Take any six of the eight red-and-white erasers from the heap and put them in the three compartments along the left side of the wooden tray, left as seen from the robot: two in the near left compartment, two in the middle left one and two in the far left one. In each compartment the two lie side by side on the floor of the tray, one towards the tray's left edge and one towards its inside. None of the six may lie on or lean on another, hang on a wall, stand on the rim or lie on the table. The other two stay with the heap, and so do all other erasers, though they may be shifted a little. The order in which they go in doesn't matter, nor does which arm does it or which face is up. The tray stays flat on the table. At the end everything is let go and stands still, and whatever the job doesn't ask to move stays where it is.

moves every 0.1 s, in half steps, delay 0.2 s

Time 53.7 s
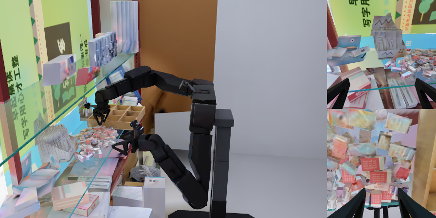C521 R412690693494600502525500597048e474621733 L448670593403509523524500597099e542726563

R498496502
R498496502
R498496502
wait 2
R500510500
R500524500
R502536500
R504548500
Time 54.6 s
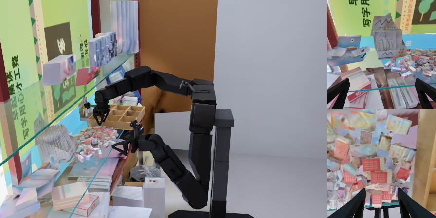C521 R412689693492600502525500597048e473622733 L448670593403509523524500597099e542726563

R504544500
R502536500
R502524500
R502520500
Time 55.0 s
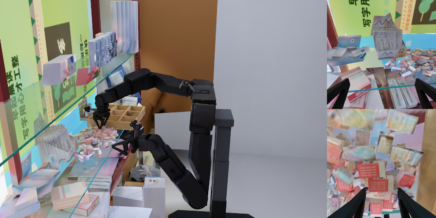C521 R412696693493600502525500597048e473625733 L448670593403509523524500597099e542726563

R502514500
R502512502
R504512502
R504512502
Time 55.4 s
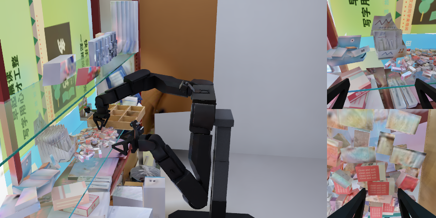C521 R412697693493600501526500597048e472627733 L448670593403509523524500597099e542726563

R504512500
R504512498
R504510500
R504508500
R504508500
hold
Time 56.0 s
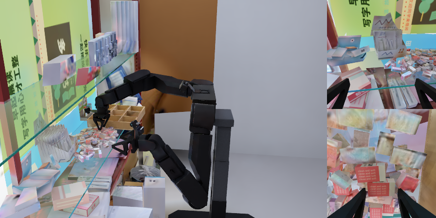C521 R412697693492600502525500597048e472627733 L448670593403509523524500597099e542726563

R496492500
R496490500
R496490500
R498492500
R496494500
R496494500
R498494500
R498494500
R498494500
hold
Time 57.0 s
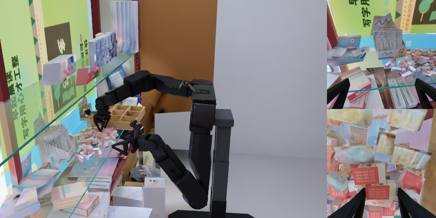C521 R412699693494600501525500597048e472628733 L448670593403509523524500597099e542726563

hold
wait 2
R500500500502500500486
R500500500502500500486
R500500500500498500493
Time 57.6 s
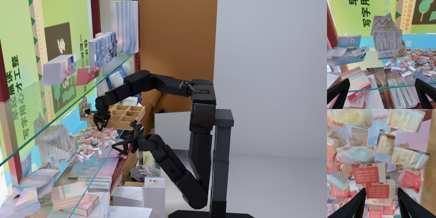C521 R412699693493600501525500597045e472628733 L448670593403509523524500597099e542726563

hold
hold
hold
R500490500502500500506
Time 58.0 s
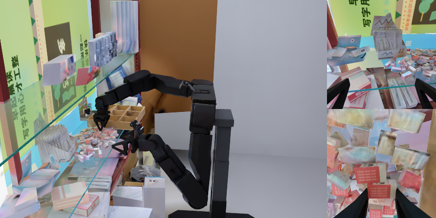C521 R412698693493600501525500597039e472627733 L448670593403509523524500597099e542726563

R500478500
R498452500
R498438502500496502500
R501448514500484502500
R506470528500474502500
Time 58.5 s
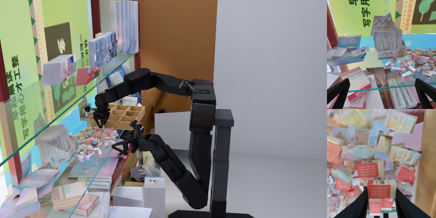C521 R412693694494600502525500597039e473624734 L448670593403509523524500597099e542726563

R519494553500462498500
R524502568500452498500
R534502573500440498500
R544500571500428498500
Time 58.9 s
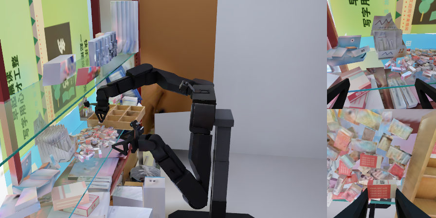C521 R413687698492600500500500600038e477619740 L448670593403509523524500597099e542726563

R556502566500424500500
R563502559500422500500
R574502542500420498500e551490560
R579500531500420498500e548488548
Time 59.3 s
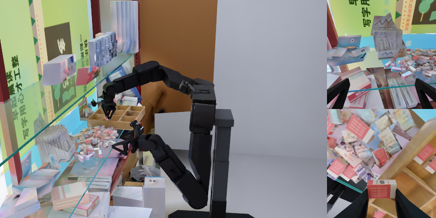C521 R421687710493600496447499585038e487618755 L448670593403509523524500597099e542726563

R580498519502428500500
R577502509500438498500
R568506500500446498500
R558506495498458500500
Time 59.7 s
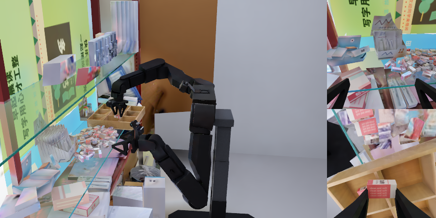C521 R436687716496600495410499544038e495617765 L448670593403509524524500597099e542726563

R542504494498472500500
R530502495498482498500e510490505
R514500497498492500500e504490500
R506498501
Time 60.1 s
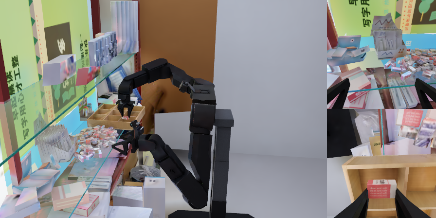C521 R445689716498600494402500519038e499617768 L448670593403509524524500597099e542726563

R504500500
R504502500
hold
hold
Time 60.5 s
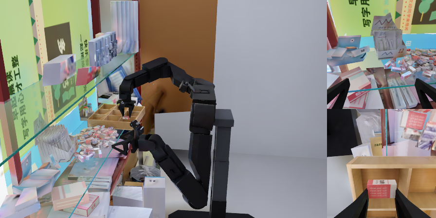C521 R446689715498600494401499517038e499616768 L448670593403509524524500597099e542726563

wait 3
R502518502
R502536502
R504552500
R510568497499500494500
R510562497499500494500
R508550497
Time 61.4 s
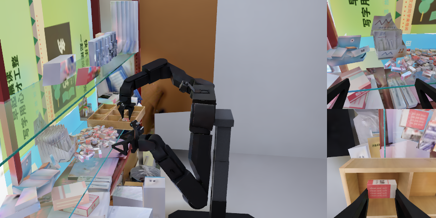C521 R445693716496600494401497516038e498618768 L448670593403509524524500597099e542726563

R504536498
R504528496
R504518498502500496514
R504514498502500496510e496518502
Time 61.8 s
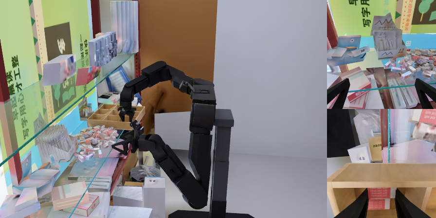C521 R446700716497600493401498516038e497622769 L448670593403509524524500597099e542726563

R502512496500500498506e496518502
R501512492
R500504496
R500504496
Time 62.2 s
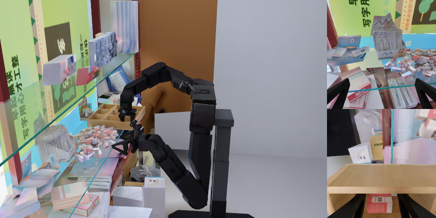C521 R447702716498600495401499516048e496624769 L448670593403509524524500597099e542726563

R500504496
R500504498
hold
hold
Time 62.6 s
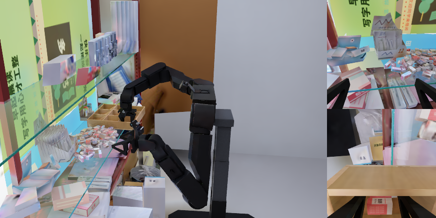C521 R447703716498600494401499516048e496624769 L448670593403509524524500597099e542726563

hold
R500490500
R498476500
R498448498
R494422499
R477414494499500506488
R467424487499500506488
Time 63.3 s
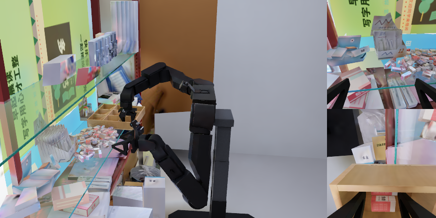C521 R448699715501600494401502516048e496623769 L448670593403509524524500597099e542726563

R442456475496502504494
R420470457494500504500
R397482445494502505500
R384492440492504503500
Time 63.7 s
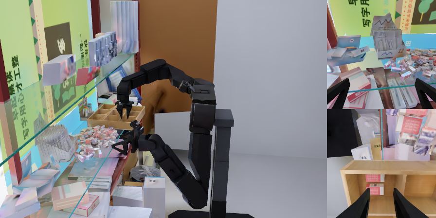C521 R441689713499600493401501516035e494618764 L448670593403509524524500597099e542726563

R380502436490506501500
R376504443492508501500
R389504454492508503500
R402506460494508505500
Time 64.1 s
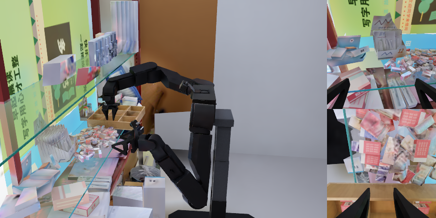C521 R421688700498599488401500516035e481620747 L448670593403509524524500597099e542726563

R434508478496508502500
R453506488496508502500
R480500496
R490496501
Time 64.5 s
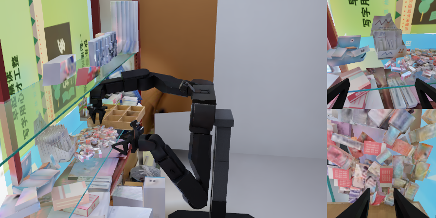C521 R406690692497599485402500517035e471625730 L448670593403509524524500597099e542726563

R498496500
R498496498
hold
hold
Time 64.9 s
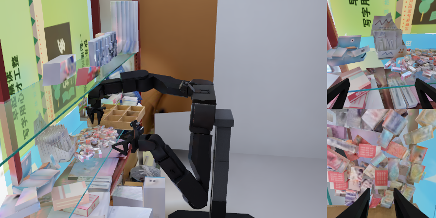C521 R404690692496599484402499519035e470626727 L448670593403509523524500597099e542726563

hold
R502498496
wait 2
R500510498
R500522496
R502538498
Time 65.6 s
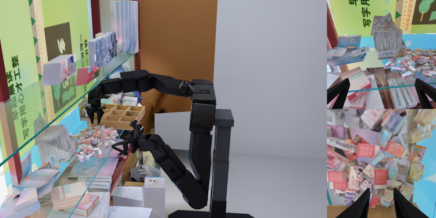C521 R403690692496598483402499519035e470627727 L448670593403509523524500597099e542726563

R506546497
R506542497
R504534498
R504524498
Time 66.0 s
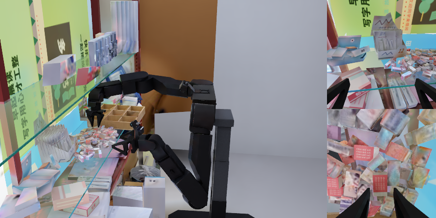C521 R403695692496598482402499520035e470629727 L448670593403509523524500597099e542726563

R504518496
R502512498
R502508498
R502508498
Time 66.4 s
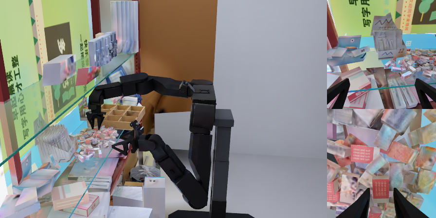C521 R403698692496598482402499520035e470631727 L448670593403509523524500597099e542726563

R502508498
R502508498
R502506498
R502504500
hold
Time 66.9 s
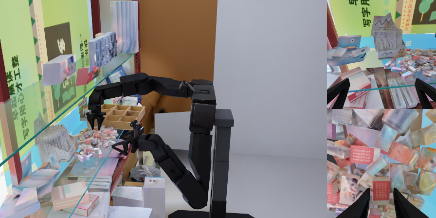C521 R404699691496598483402499519035e470631727 L448670593403509523524500597099e542726563

hold
hold
R500502500500498500483
R500500500500498500483
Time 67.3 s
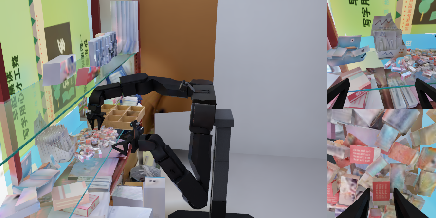C521 R404699692496599483402499519035e470631727 L448670593403509523524500597099e542726563

R500500500500500498490
hold
hold
hold
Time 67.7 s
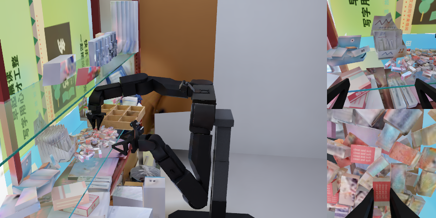C521 R404699691496599484402499518022e469631726 L448670593403509523524500597099e542726563

R500488500500500500506
R500476500
R498450502500502502500
R498430504
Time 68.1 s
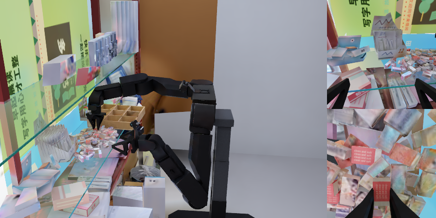C521 R404699691497599483402500518022e469631726 L448670593403509523524500597099e542726563

R501424516503514506500
R505436534503528506500
R524464552504542504500
R535482559506554503500
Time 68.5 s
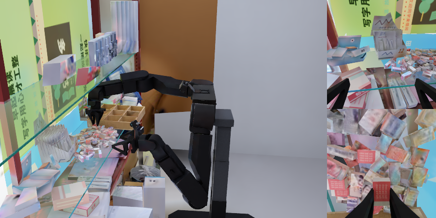C521 R404690691496598483404500527022e471627730 L448670593403509523524500597099e542726563

R554486564506564503500
R560486567506574503500
R566486569506576501500
R564488569506578501500
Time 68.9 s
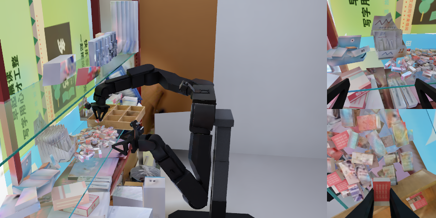C521 R408689705486599491429496571022e480621746 L448670593403509523524500597099e542726563

R558488563506574503500
R553488562506572503500
R544490550506558503500
R534492541504546504500
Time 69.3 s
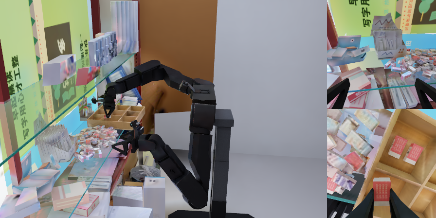C521 R418689720483598505483492598022e488617757 L448670593403509524524500597099e542726563

R522492528502530502500
R514492521502518502500
R507490511500508502500
R504490506
